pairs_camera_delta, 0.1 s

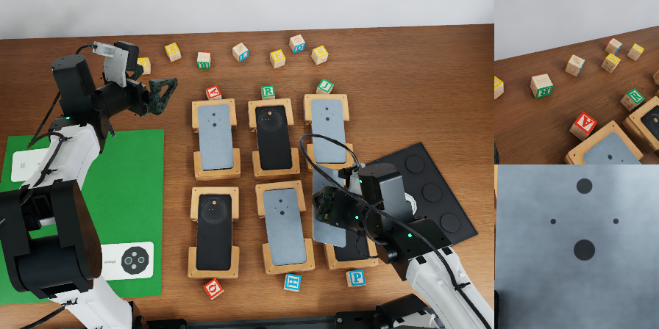R 168 77 826, -34 -13 93, 89 27 37, 73. L -189 -181 856, 60 -51 61, 80 37 -48, 99. Camera 916, 0 -36 -93

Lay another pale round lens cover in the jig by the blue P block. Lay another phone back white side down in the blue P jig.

R: position x=+49 y=+33 z=+28 rotation rx=+5.9 ry=+18.4 rz=-15.8 grip=-11 | L: position x=-79 y=-17 z=+39 rotation rx=-18.4 ry=-1.3 rz=-21.5 grip=+1
